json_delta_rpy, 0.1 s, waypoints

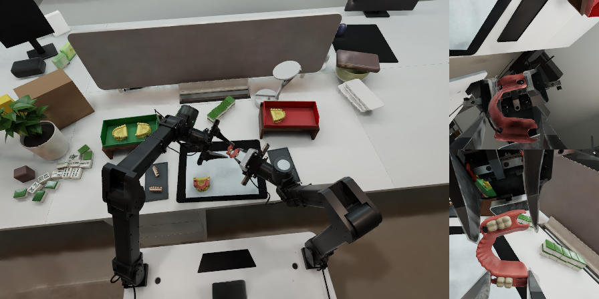R 353 -79 151, 68 73 -7, 69 -60 41, 33. L 353 -39 188, -21 -87 -45, 63 -47 61, 48. Camera -86 -1 887, 53 -3 -84, -9 -100 -2

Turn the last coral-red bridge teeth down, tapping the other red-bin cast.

{"right": {"position": {"x": -0.6, "y": -0.3, "z": -2.9}, "rotation": {"roll": -0.5, "pitch": 0.4, "yaw": 0.0}, "grip": 0.32}, "left": {"position": {"x": 1.2, "y": 0.5, "z": 0.6}, "rotation": {"roll": 0.0, "pitch": 0.1, "yaw": 0.0}, "grip": 0.41}}
